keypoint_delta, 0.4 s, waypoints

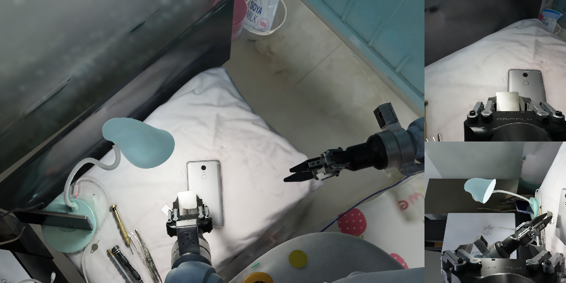R 146 1162 226, -97 0 -25, 0 100 0, 96. L -54 1313 204, -8 75 65, 99 0 11, 39. Camera 1352, 0 97 25, 100 0 0

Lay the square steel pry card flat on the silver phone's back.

R499500500500506500501497500 L525512510494499498508500501
